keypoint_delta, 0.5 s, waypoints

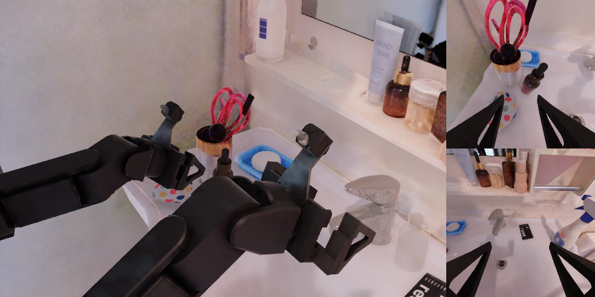R 138 404 506, 78 39 48, 53 -3 -85, 99. L -63 537 820, 59 50 63, 73 -1 -68, 56. Camera 636, 0 52 85, 100 0 0

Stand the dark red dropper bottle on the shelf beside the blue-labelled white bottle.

R500498501 L514510490503502494497503501
